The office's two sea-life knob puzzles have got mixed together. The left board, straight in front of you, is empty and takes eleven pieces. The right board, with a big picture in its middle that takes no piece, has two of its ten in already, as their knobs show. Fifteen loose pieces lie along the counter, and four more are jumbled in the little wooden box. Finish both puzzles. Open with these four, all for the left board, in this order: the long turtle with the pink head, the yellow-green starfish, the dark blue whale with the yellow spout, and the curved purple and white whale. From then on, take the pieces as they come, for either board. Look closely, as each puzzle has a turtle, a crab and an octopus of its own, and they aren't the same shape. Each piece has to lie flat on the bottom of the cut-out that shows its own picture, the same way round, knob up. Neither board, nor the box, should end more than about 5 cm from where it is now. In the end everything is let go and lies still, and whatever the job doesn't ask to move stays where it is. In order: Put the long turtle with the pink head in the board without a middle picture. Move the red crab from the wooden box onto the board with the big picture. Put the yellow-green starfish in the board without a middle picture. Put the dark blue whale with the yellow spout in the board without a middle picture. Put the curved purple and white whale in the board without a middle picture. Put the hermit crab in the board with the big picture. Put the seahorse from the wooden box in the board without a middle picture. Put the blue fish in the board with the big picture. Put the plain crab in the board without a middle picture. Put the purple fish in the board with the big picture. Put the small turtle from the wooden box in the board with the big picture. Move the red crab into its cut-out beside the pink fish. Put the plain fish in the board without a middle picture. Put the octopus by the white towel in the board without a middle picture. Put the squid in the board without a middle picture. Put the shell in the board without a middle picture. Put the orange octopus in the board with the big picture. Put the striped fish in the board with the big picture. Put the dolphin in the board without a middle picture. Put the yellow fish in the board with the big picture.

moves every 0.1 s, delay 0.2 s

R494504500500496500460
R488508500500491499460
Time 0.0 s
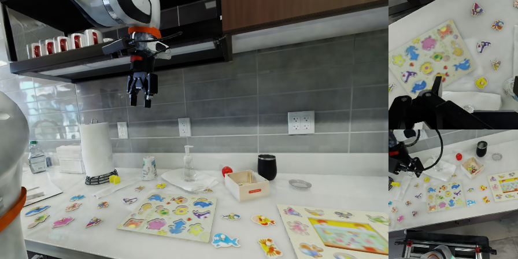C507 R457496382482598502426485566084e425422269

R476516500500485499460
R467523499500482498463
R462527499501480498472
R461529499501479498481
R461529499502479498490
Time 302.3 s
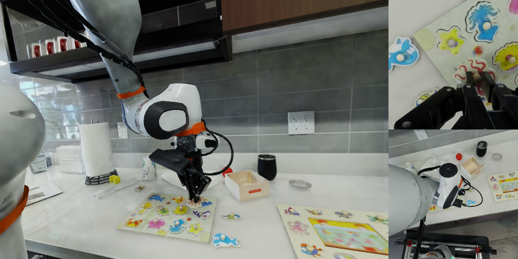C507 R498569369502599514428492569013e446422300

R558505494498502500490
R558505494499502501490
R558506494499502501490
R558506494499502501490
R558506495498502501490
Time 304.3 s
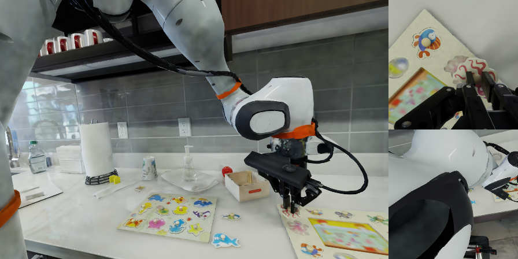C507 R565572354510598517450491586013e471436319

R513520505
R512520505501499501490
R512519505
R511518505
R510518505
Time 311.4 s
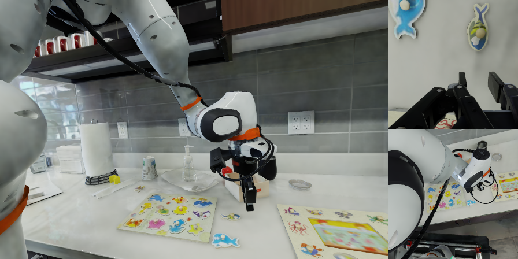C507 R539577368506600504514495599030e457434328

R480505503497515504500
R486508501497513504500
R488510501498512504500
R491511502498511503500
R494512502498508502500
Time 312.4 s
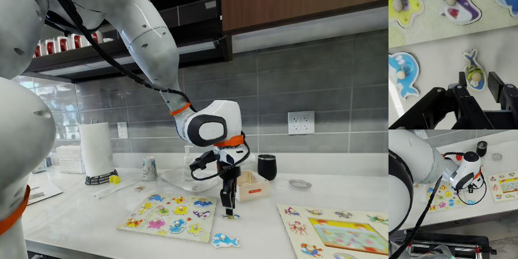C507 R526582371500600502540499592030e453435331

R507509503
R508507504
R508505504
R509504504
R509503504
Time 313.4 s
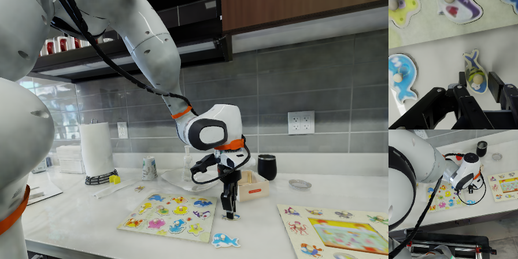C507 R527585371500600500541500591030e454437334

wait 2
R498498500
R498498500
R498498500
R498498500
R498498500
R498498500
R498498500
R498498500500500501470
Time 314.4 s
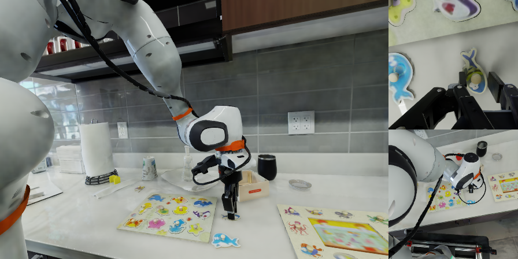C507 R528586372501600500541500591030e454438335

R498498500500500501470
R498498500500500501473
R499498500500500501481
R500496499500500500487
R501493499500500500487
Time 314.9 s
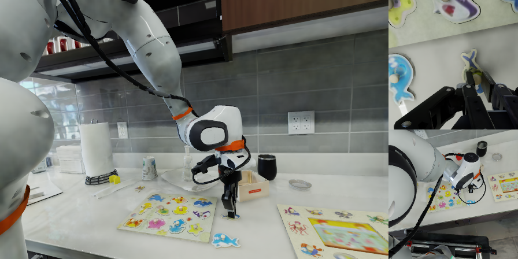C507 R527586372500600500542500591013e454438335

R501486498500500500487
R501480497
R502476496499494500490
R502475495499488500490
R505478491498481501490
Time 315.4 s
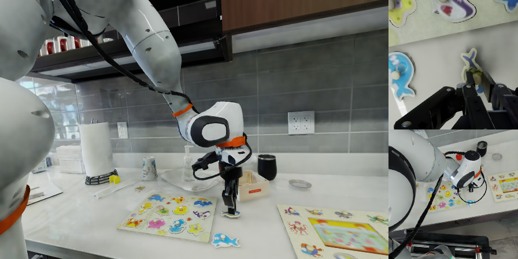C507 R528582372499600500542500591013e454436333

R509482487498475501490
R514487484498472501490
R518491482498470501490
R520494482498470501490
R521496483498469501490
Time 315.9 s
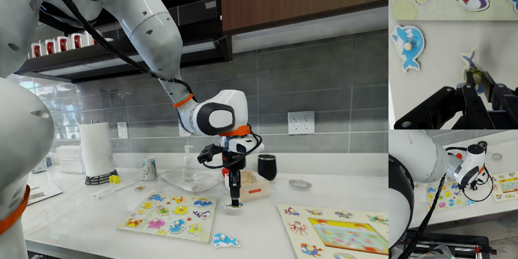C507 R531575369498600499519502598013e454433327

R520498485498469501490
R520499486498469501490
R520500486498469501490
R521501486497469500490
R522502486497469500490
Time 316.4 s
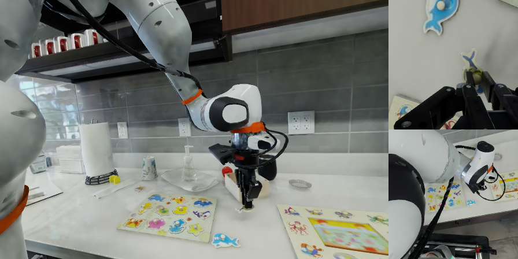C507 R538573363497600497484503599013e458433325

R522503486497469500490
R522504486497469500490
R523505485496469500490
R523506485496469500490
R524507485496469500490
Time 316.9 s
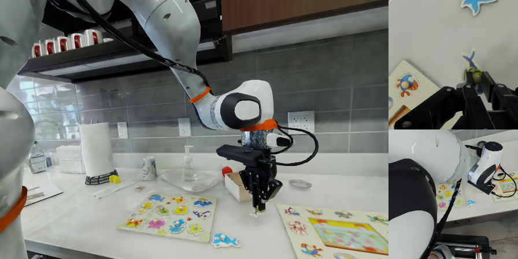C507 R545571357499600495451504587013e462433323

R524508486496468499490
R524508486496468499490
R525508486496468498490
R526508486496469498490
R527509487496469497490
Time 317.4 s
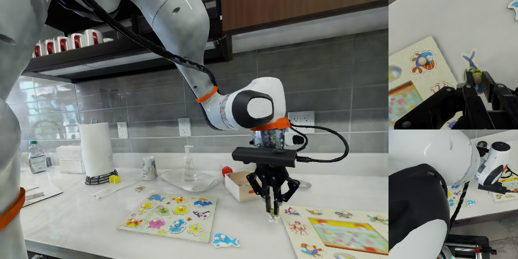C507 R552571351501600492423506564013e465433321

R528509488497469497490
R528510488497468496490
R528510488498468496490
R528510488498468496490
R527509488498469496490
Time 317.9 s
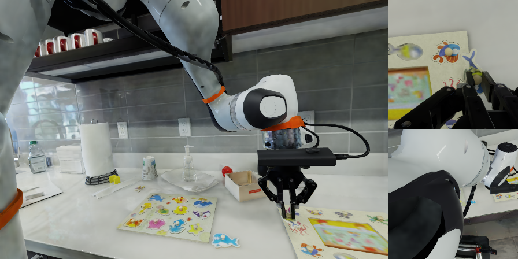C507 R558571346504599490407507536013e468434319

R528509488497469496490
R527510488498468496490
R527510489498468496490
R527511488498468496490
R527512488498469496490
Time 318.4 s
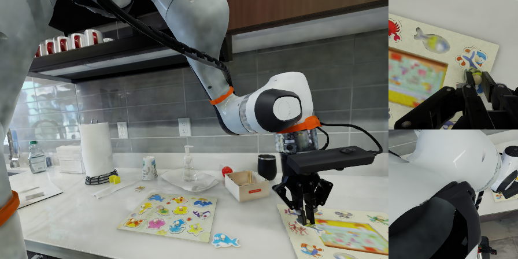C507 R566571340509599492400509501013e472435316

R527512489498469496490
R527514489499468496490
R527515490499468495490
R526518490499469495490
R523519492499471496490
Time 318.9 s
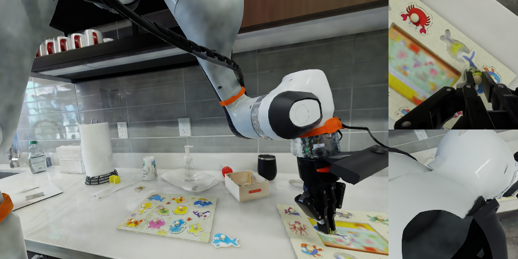C507 R574571334514599496408512462013e476436312

R518519496499477497490
R515520499500481497490
R512520502500485497490
R510521503500487497490
R509521503500488497490
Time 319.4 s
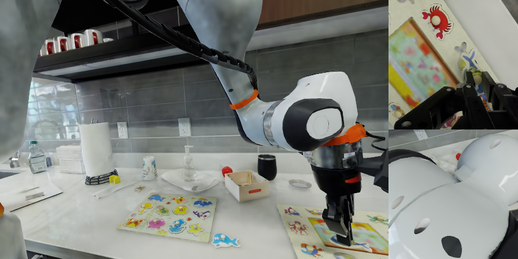C507 R580574329517599500423513438013e481438308

R508519504500490497490
R508519504501493498490
R507519504501495498490
R506518504501496498490
R506516504500497498490
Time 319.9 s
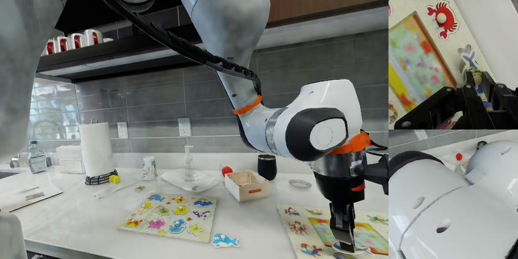C507 R581578329518598502430514430013e484439307

R505514504500497498490
R506512504500498498490
R505511504501498498490
R505511504501498498490
R504511504
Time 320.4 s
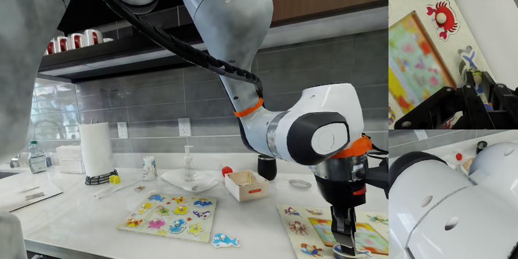C507 R581579329518598502430514430013e485440307

R503508503
R502504501
hold
R500498500
R500497500
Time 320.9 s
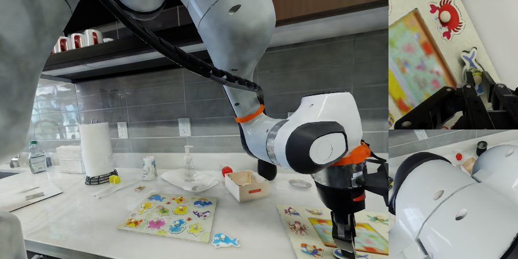C507 R582583330519598503432515429013e487443308

R499498500
R498498499
R498499499
R498499499
R498499500
R498499500
R498499500
R499501499499499500490
R500504499
R500504499
R500506499
R500507499
R499507498
R498507498
R497506498
R497506498
R497505499
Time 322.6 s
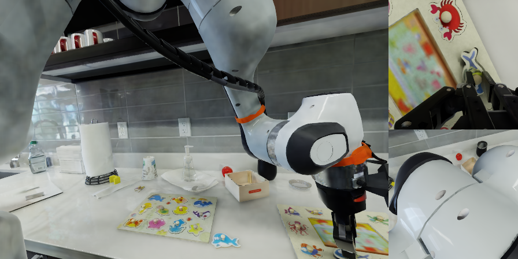C507 R583583330519598503432515428013e488443308

R497504499
R497504499500499499514
R498504499500499499506
R498503499500499499506
R499503498
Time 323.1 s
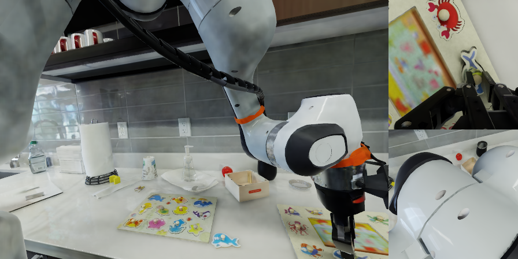C507 R582583330519598503432515428016e488443308

R499503498
R499503499
R499502499
hold
hold
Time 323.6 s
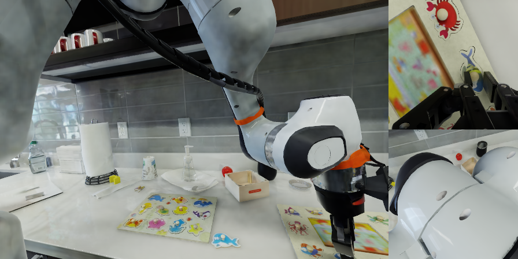C507 R581584330520598503433516428018e488443308

hold
hold
R501500500500500500512
R501499500500500500512
R501499500500500500510
hold
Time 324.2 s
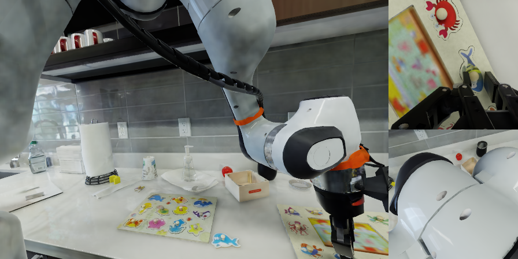C507 R581584330520598503433516428025e488443308

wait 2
R500497500
R501495500
R500489500
R500482500
R491475503500504501500
R481470505499509502500
R466473507499515504500
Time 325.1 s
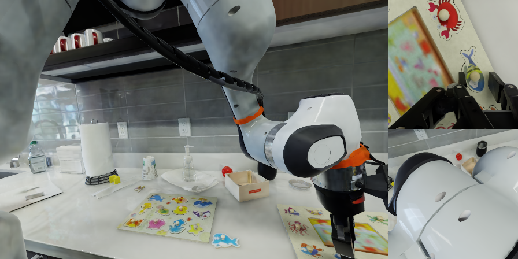C507 R582583330520598503433516428030e487443308

R454478509499519506500
R446484510499521506500
R444489508499522506500
R444491507500522506500
R445492506500522506500
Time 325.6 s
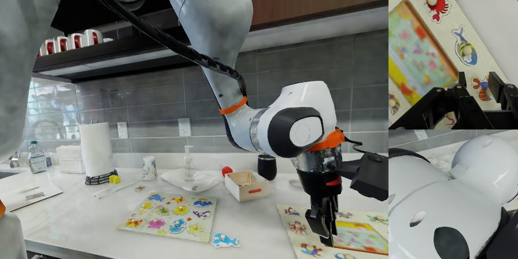C507 R573576334518598500422515440030e479437309

R446492506500522506500
R447492506500523506500
R447491507500523506500
R447491507501523505500
R448491507501523505500
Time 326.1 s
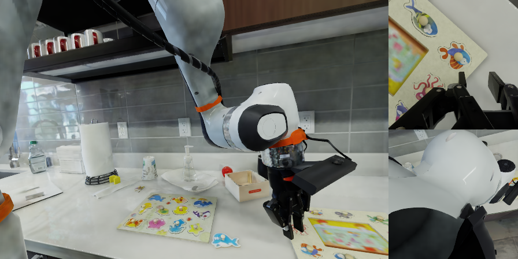C507 R556576339513599497408511461030e471432311

R447492506501523505500
R448492506501522505500
R448492507501522505500
R449493507501522505500
R449494507502523505500
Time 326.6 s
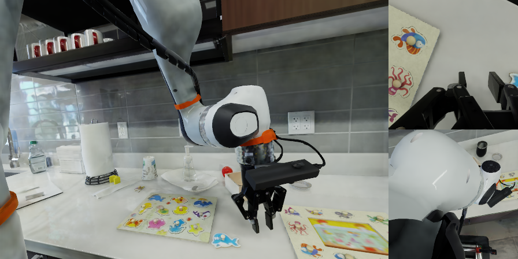C507 R539576344507600497401507486030e464428310

R450497507502523504500
R453500507502522504500
R463500506502517503500
R472504506503515503500
R480508505503513502500
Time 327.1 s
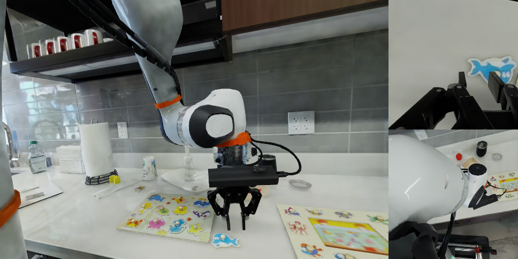C507 R525577347503600497400503508030e458426308

R485510504503512501500
R488511504502511501500
R492512504501508500500
R495512503501506500500
R497512503501505500500
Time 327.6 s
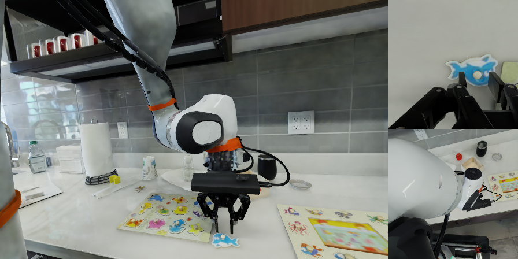C507 R517580348500600499402500521030e458426308

R498512502500504500500
R499511501500503500500
R500510501
R500507502
R501505502
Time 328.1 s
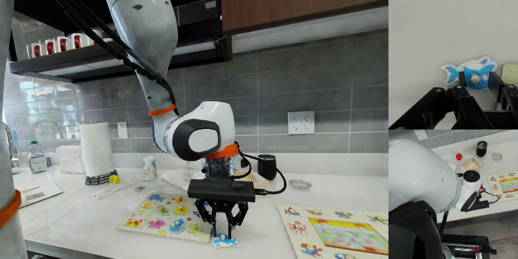C507 R516584348500600499403500523030e459427311

R501503502
R502501501
R502501501
R502501501
R502501501
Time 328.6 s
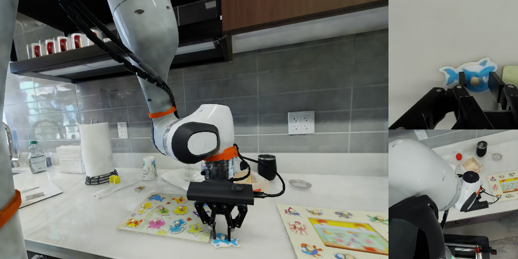C507 R516585348500600499403501524030e460428312

R502501501
R502501502
R501501501
hold
hold
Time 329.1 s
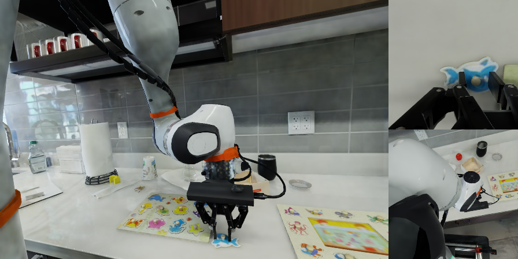C507 R516585348500600500403500526030e460428313

hold
hold
hold
R500499501500500500469
R500500501500500500469
R500500501500500500472
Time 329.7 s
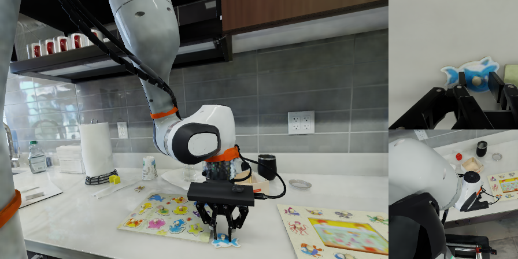C507 R516586348500600500403500525030e460428313

R499500500500500501481
R499497500500500501489
R499494500500500500489
R499486500500500500489
R499479499
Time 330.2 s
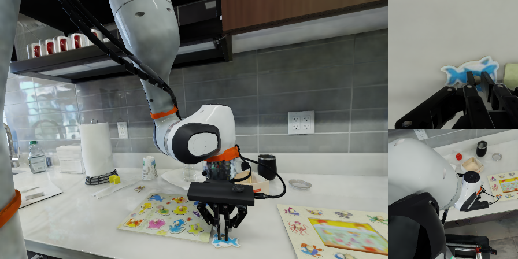C507 R516586349500600500403500525011e460428313

R494468503499501500490
R487459506498503501490
R476460514498504501490
R468465520497505500490
R462476523497505500490
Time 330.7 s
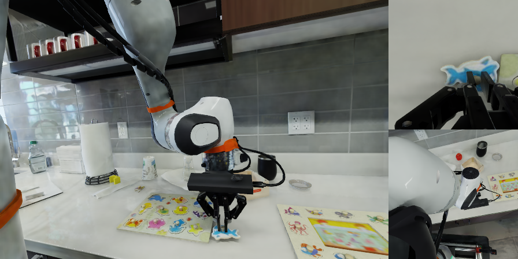C507 R516580352501600499403501525011e457426310

R459484524496505499490
R458490523495505499490
R459493522495506499490
R460494522495506499490
R463494523495506499490
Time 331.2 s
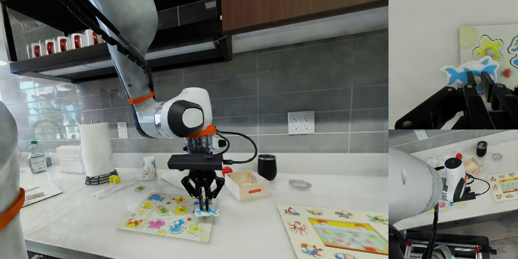C507 R505573363502600498404503528011e451423306

R465493524495506498490
R467494525494506498490
R468495526494506498490
R470497526494505498490
R471498527493505498490
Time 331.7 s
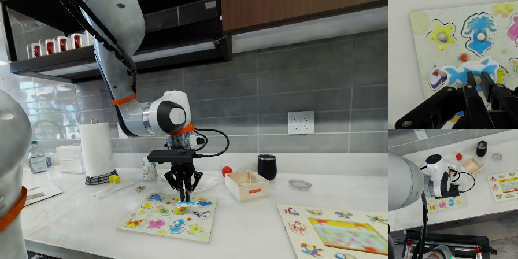C507 R489572376503600494406504533011e447424309

R471500527493506497490
R472500528493506497490
R472501528493506497490
R472501528493506497490
R473501528493506497490
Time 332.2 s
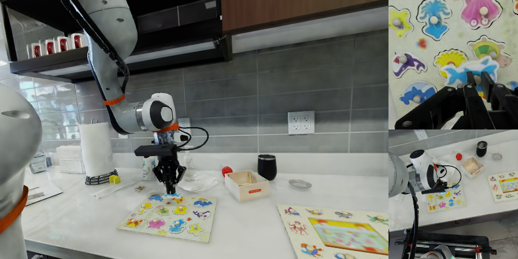C507 R476572387503600491407506537011e445425314

R473502528493506497490
R474503528493505496490
R483503519494505497490
R487507516495504497490
R491509513495504497490
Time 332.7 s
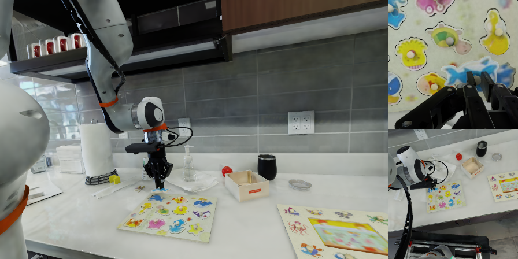C507 R462572400503599486409509540011e443428322

R491510512495505497490
R493508509495504497490
R496509505495504497490
R500509502495504497490
R502509500495504497490
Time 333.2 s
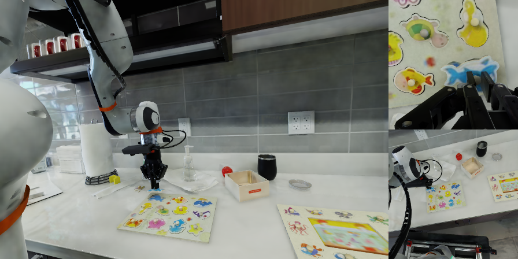C507 R456576406504599484410510542011e442431329

R503508499496503497490
R503507498496503497490
R503507497496503497490
R504507497497502496490
R505506497497502496490
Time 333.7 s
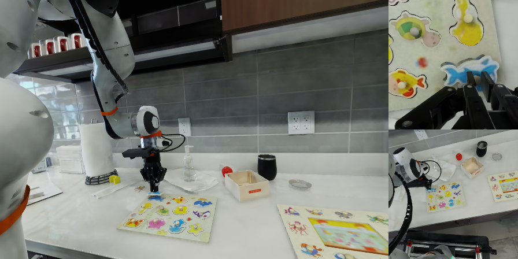C507 R455580407503598482411511544011e442434333

R505503497498502496490
R506500497498502497490
R507499498498502497490
R507498498498502497490
R507498497498502497490
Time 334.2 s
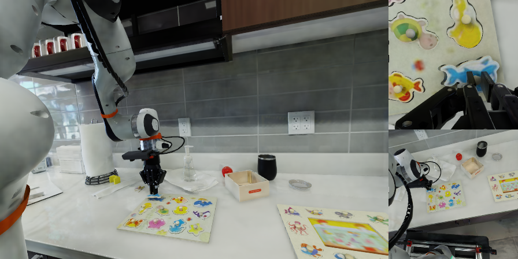C507 R454582407503598481411512544011e442435335

R506499496498501497490
R505499496
R503499497
R502499499
hold
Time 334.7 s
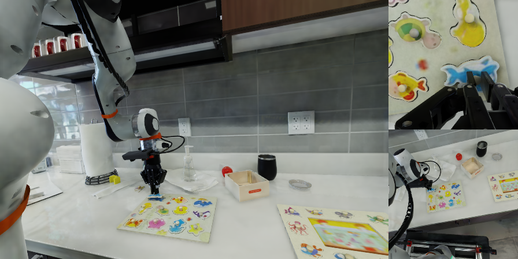C507 R455582407506598480412514545011e442435335

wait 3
R499502500
R500504501
R500506501
R500506502
R500505503
